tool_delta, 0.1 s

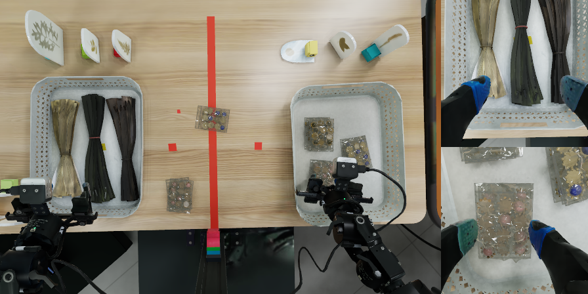R 266 811 -78, 4 92 40, 99 0 -10, 49. L -306 702 -84, 0 82 57, 100 -1 0, 70. Camera 855, 1 100 0, 100 -1 0

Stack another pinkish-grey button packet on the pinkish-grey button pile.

R502501501500501500521 L500500500500500500501
